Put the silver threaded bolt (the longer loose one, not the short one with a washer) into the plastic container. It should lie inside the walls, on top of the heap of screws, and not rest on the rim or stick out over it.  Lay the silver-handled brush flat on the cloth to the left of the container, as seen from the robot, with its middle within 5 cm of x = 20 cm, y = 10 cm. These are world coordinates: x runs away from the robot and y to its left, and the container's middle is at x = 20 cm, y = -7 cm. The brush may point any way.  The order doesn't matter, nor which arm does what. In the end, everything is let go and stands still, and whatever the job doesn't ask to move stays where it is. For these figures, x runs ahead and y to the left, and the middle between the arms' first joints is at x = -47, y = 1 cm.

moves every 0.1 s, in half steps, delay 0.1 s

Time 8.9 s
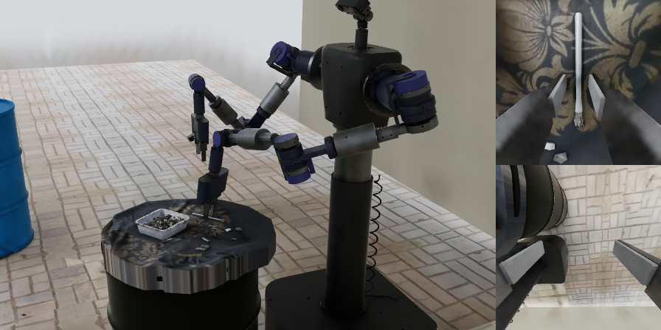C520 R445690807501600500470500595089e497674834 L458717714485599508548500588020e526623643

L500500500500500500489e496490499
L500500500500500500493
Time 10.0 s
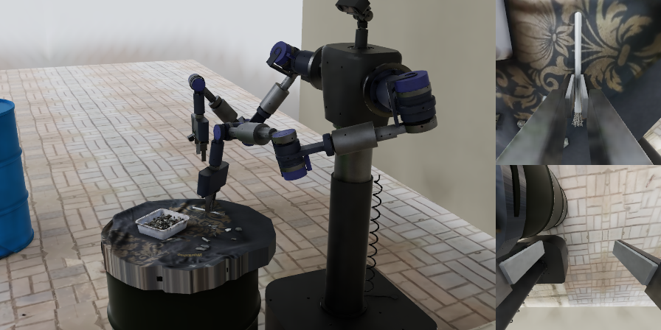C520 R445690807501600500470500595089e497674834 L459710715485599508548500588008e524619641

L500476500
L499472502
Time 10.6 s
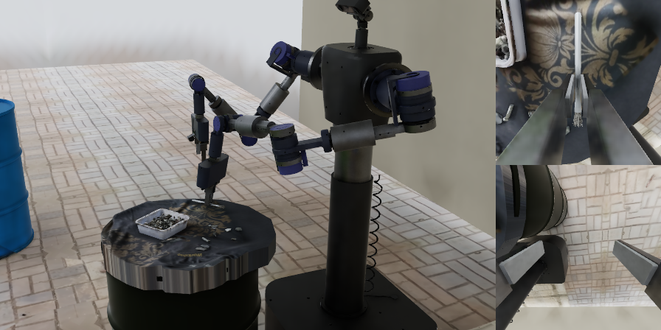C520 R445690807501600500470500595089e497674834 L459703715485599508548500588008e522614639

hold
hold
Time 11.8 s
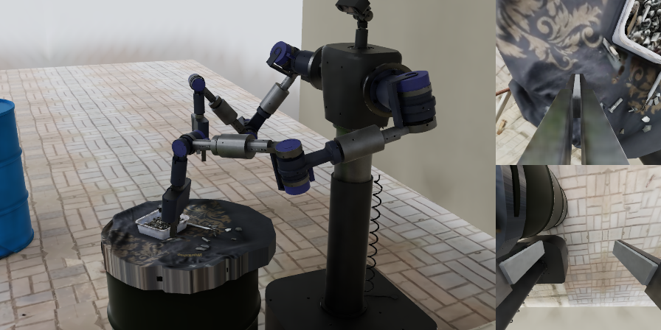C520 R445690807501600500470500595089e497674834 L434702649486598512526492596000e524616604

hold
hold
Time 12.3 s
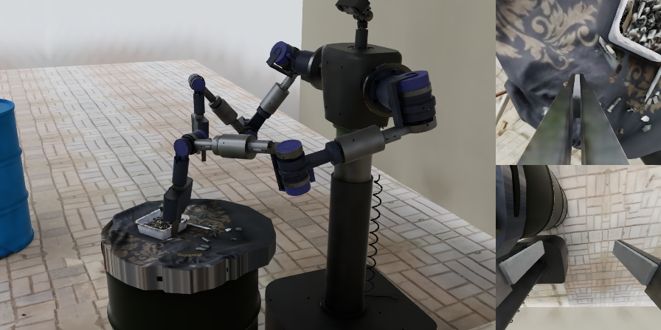C520 R445690807501600500470500595089e497674834 L436703653486598511528493596000e524618604

L592532653492526506500e516554531
L600522656496528512500e517556532
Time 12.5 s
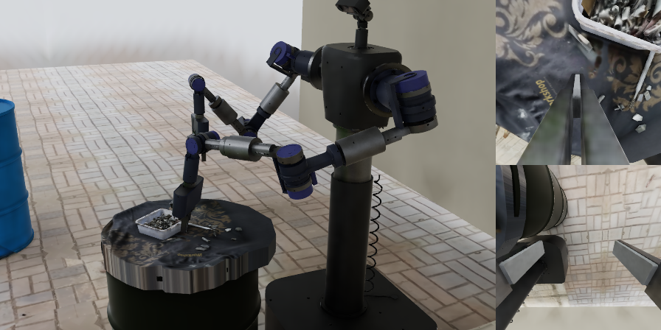C520 R445690807501600500470500595089e497674834 L444706667485598510536496593000e526622607

L590508636500524513500e518550525
L560502588501516508500e513532519
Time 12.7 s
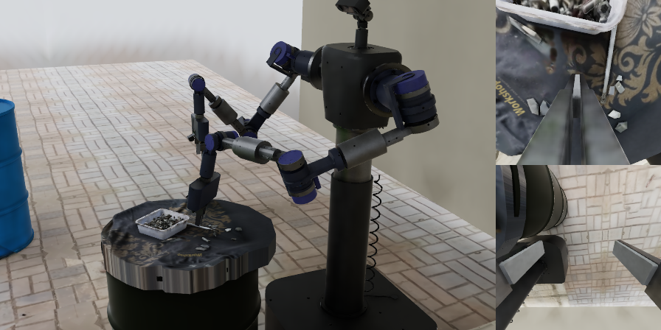C520 R445690807501600500470500595089e497674834 L452708680482598510543499590000e527627610

L525500533500506503500e505512509
L505500507
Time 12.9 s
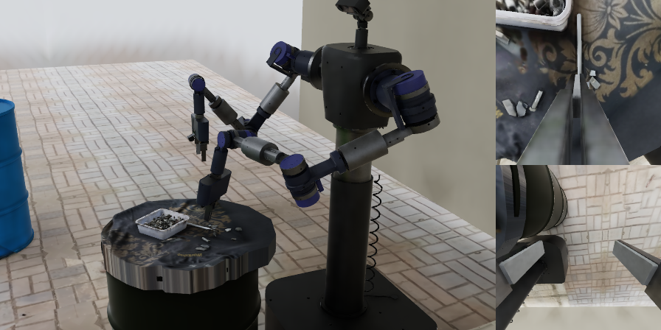C520 R445690807501600500470500595089e497674834 L459708691479597512549500587000e528631612

hold
hold
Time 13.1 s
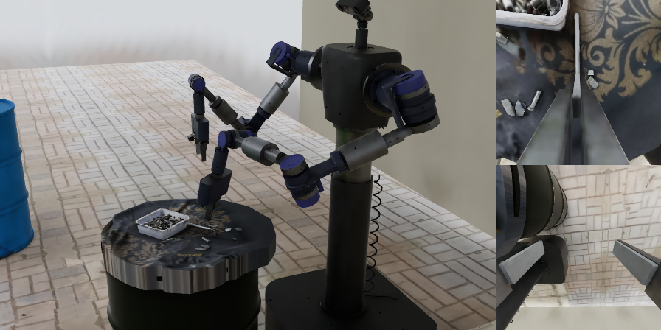C520 R445690807501600500470500595089e497674834 L460708691479597512549500587000e528631612

hold
L491502505500498500522
L481502510500498500522
L479502514500498500511
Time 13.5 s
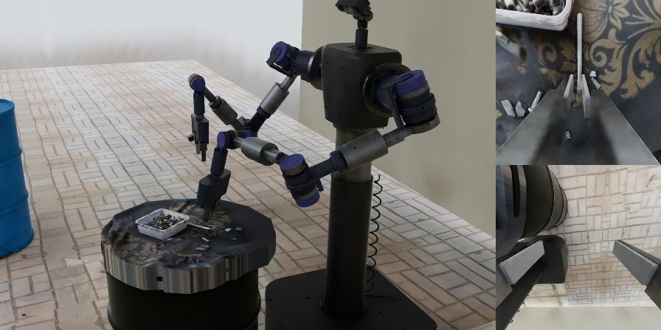C520 R445690807501600500470500595089e497674834 L459708690480597511548500588011e528631613

L486502507
L489504507
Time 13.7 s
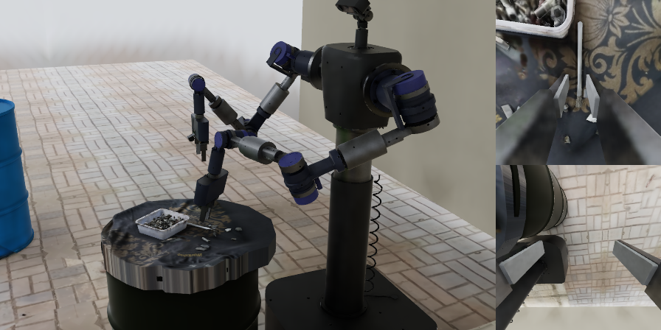C520 R445690807501600500470500595089e497674834 L456709692479597511547500588022e528630616

L488508508
L487508510
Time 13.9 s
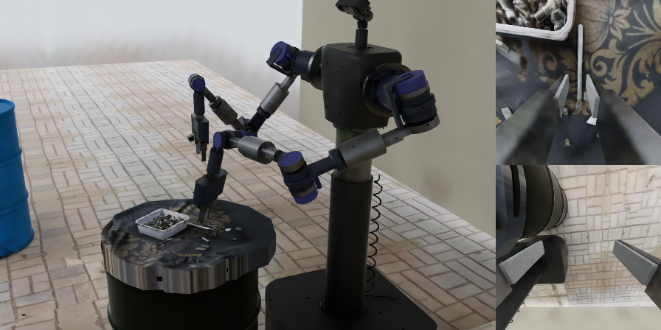C520 R445690807501600500470500595089e497674834 L455709693479597511547500588022e528630617

L488508508
L489506507
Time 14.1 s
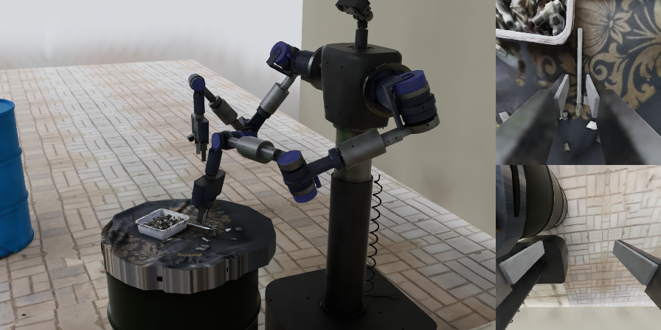C520 R445690807501600500470500595089e497674834 L454710693479597511547500588022e527630619

L495504503
L496506502
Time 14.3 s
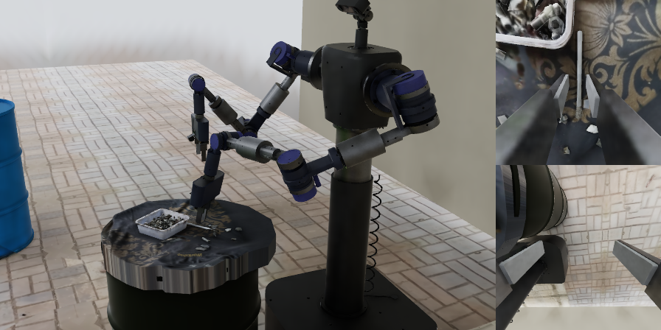C520 R445690807501600500470500595089e497674834 L453711694479597511547500588022e527630620

L496508502
L497508503
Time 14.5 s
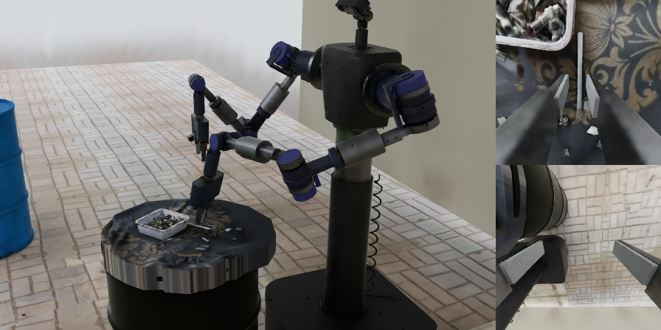C520 R445690807501600500470500595089e497674834 L452711694479597511547500588022e527630621

L497508503
L496508502
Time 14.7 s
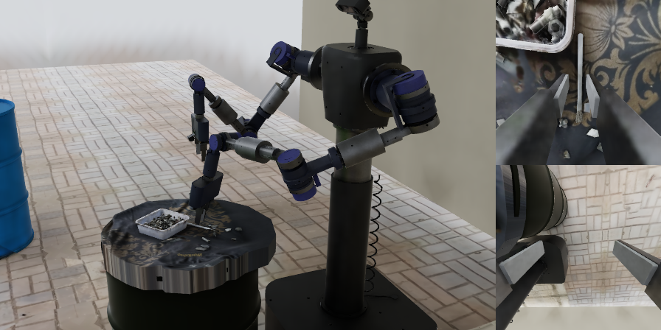C520 R445690807501600500470500595089e497674834 L452712694479597511547500588022e527630621

L497508503
L499506502
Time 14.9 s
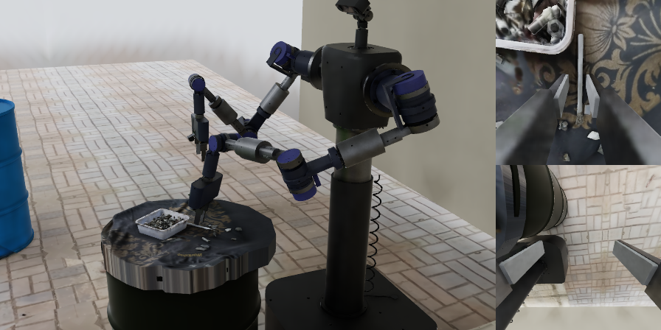C520 R445690807501600500470500595089e497674834 L451713695479597511547500588022e527630622

L499504502
L499504502
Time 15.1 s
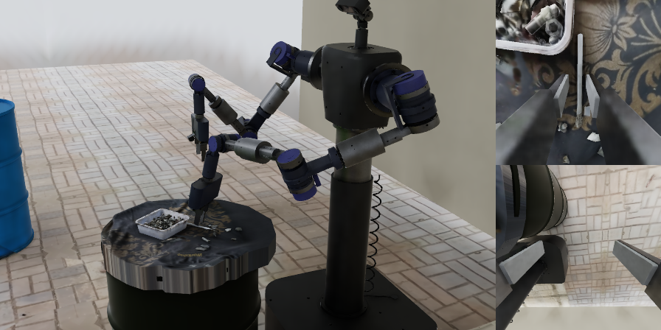C520 R445690807501600500470500595089e497674834 L451713695479597511547500588022e527630622

L499504502
L500506500
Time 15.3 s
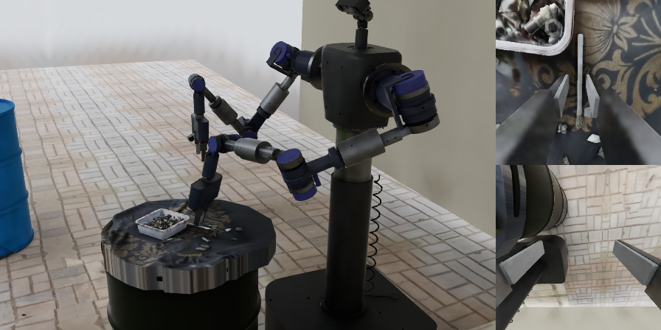C520 R445690807501600500470500595089e497674834 L451714695479597511547500588022e527630623

hold
L500504500
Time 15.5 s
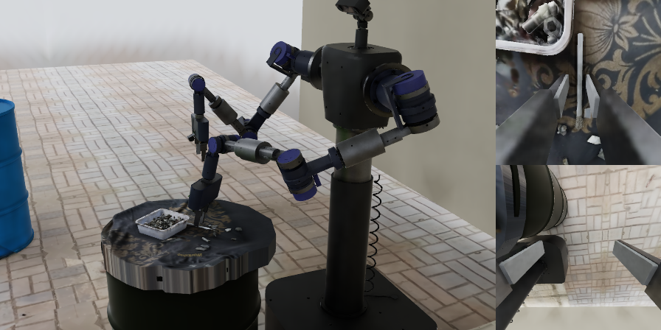C520 R445690807501600500470500595089e497674834 L451714695479597511547500588022e527630623

L499504502
L499504502
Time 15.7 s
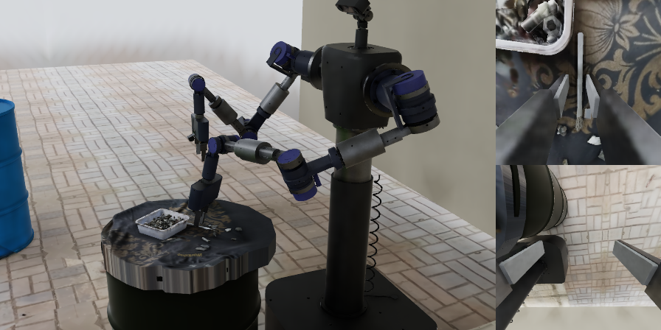C520 R445690807501600500470500595089e497674834 L451714695479597511547500588022e527630623

L499504502
L500504500
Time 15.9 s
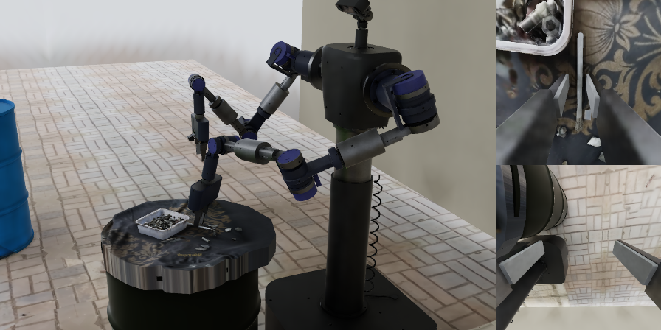C520 R445690807501600500470500595089e497674834 L451715695479597511547500588022e528631623

L500504500
L499504502
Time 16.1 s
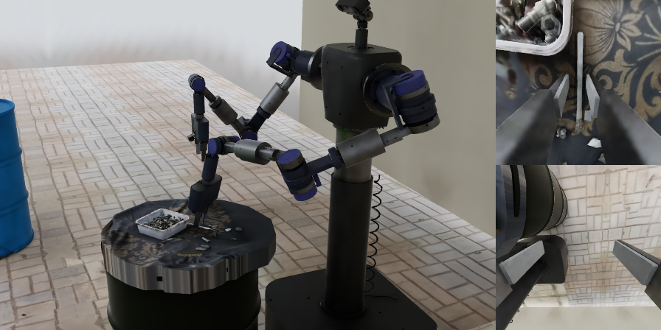C520 R445690807501600500470500595089e497674834 L451715695479597511547500588022e528631624

L499506502
hold
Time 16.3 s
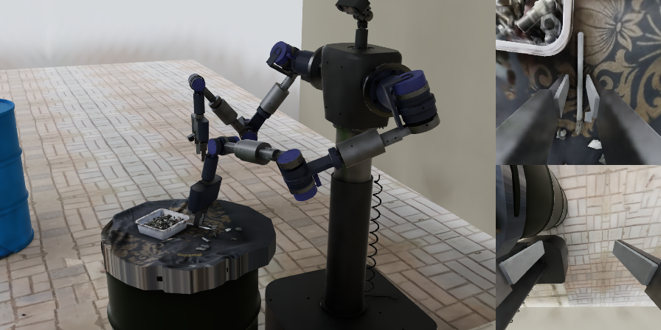C520 R445690807501600500470500595089e497674834 L451716695479597511547500588022e528631624

Le495492496
Le495492496
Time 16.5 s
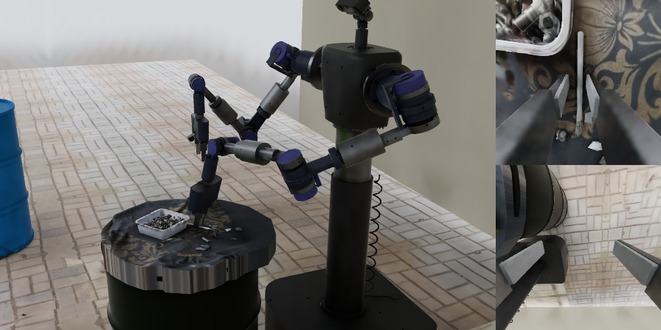C520 R445690807501600500470500595089e497674834 L451716695479597511547500588022e528631624

hold
hold
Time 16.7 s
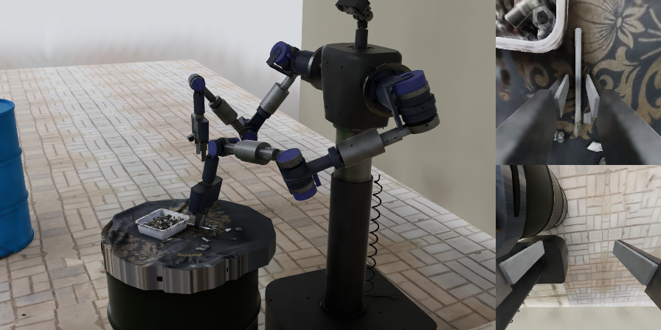C520 R445690807501600500470500595089e497674834 L451717695479597511548500588022e527630624

hold
L500502500
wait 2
L500502500
L500502500500500500478
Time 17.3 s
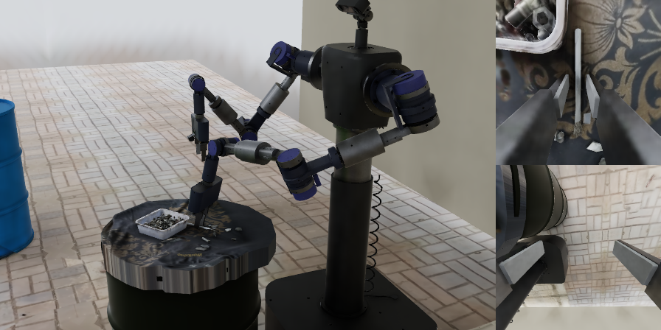C520 R445690807501600500470500595089e497674834 L451717696479597511548500588022e527630624

L500502500500500500478
L500500500500500500493
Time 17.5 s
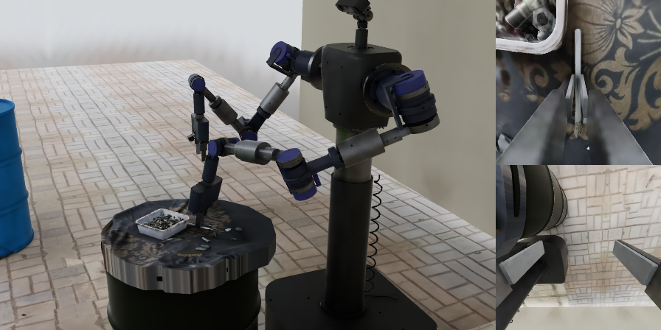C520 R445690807501600500470500595089e497674834 L451717696479597511548500588008e527630624

L500500500500500500494
L500502500500500500494
L500488500
L500476500
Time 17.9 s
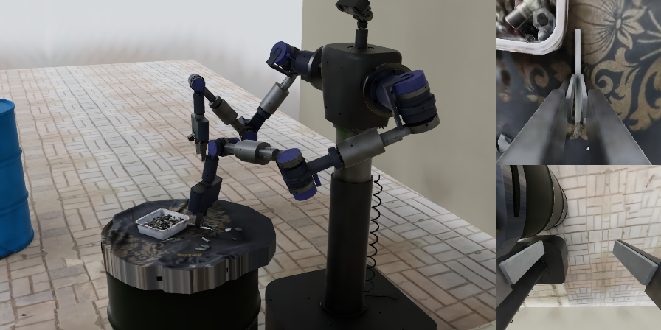C520 R445690807501600500470500595089e497674834 L451717696479597511548500588007e527630624

L500484500
L508488496
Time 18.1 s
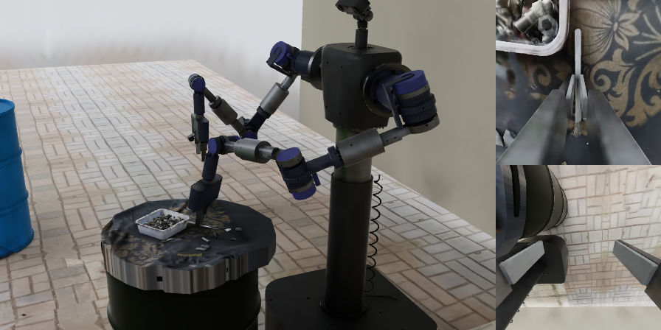C520 R445690807501600500470500595089e497674834 L451715695479597511548500588007e527629623

L518484494
L519482492
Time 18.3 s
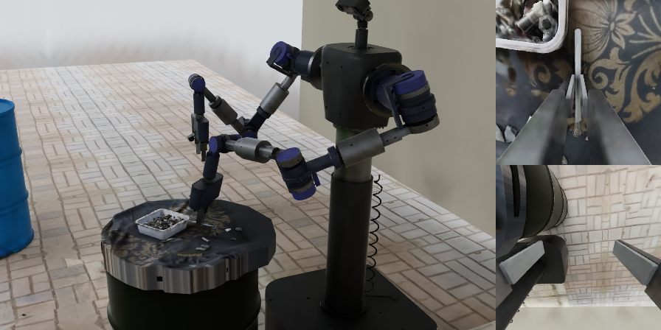C520 R445690807501600500470500595089e497674834 L453713695480597511548500588007e527629622

L519482492
L511488493
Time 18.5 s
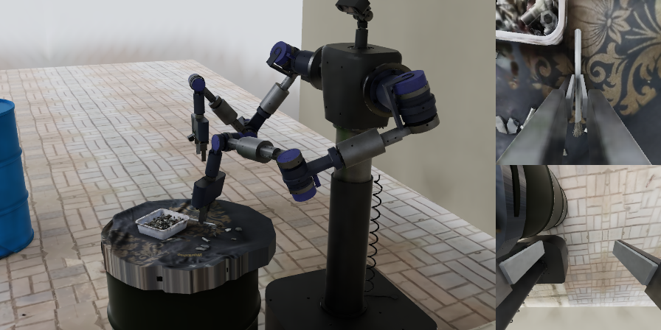C520 R445690807501600500470500595089e497674834 L455711695480597511548500588007e527629619

L508486494
L509478495
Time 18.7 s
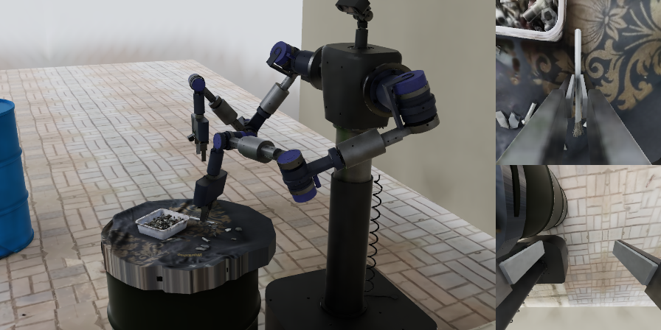C520 R445690807501600500470500595089e497674834 L456710694480597511548500588007e527629618

L509474495
L511474493
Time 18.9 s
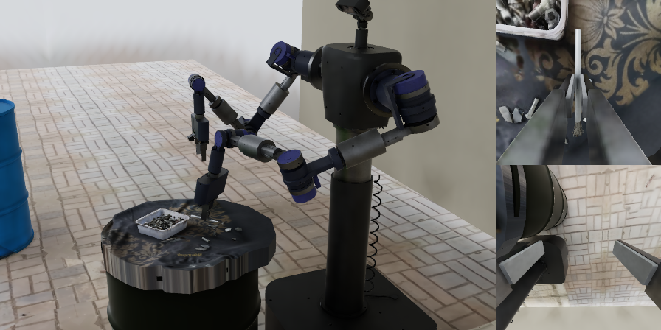C520 R445690807501600500470500595089e497674834 L457708694480597511548500588007e527628616

L511474493
L511474493
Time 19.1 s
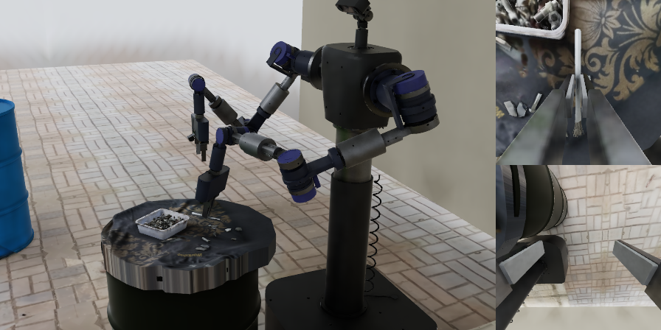C520 R445690807501600500470500595089e497674834 L458705693480597511548500588007e527628614

L509478495
L503490497
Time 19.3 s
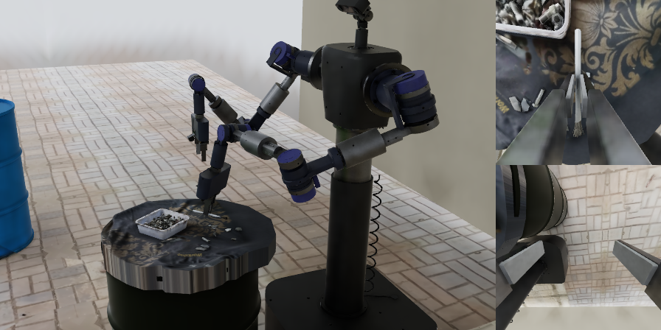C520 R445690807501600500470500595089e497674834 L459702692479597511548500588007e527627613

hold
hold
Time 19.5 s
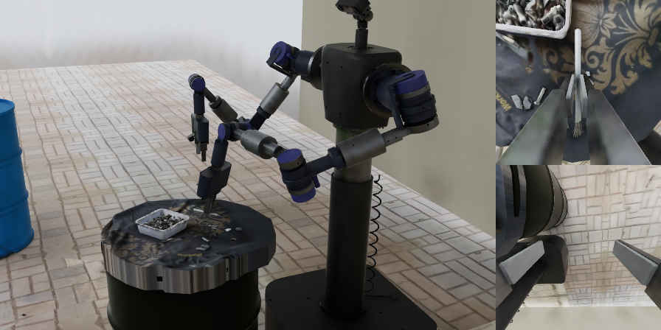C520 R445690807501600500470500595089e497674834 L459702692479597511548500588007e526627612

hold
L484502479501498498494e499496492
L441510421502488494494e497482475
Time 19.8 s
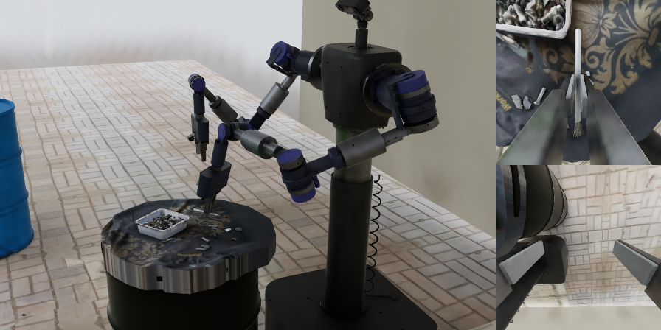C520 R445690807501600500470500595089e497674834 L459702691480597511548500588007e526626612

L396510358505478494494e493468458
L374500319508472496494e493460448
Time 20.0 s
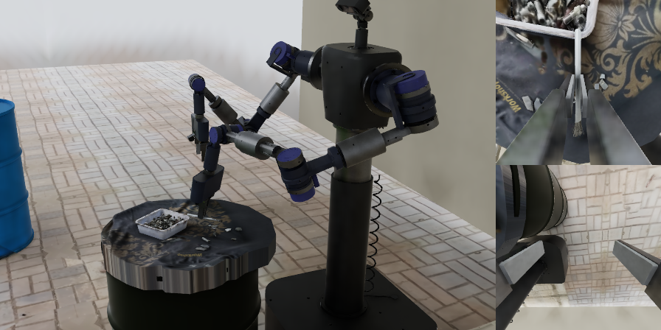C520 R445690807501600500470500595089e497674834 L451703681482598511543498590007e526624609

L386488324511472499494e496462451
L427486378509478502494e499474466
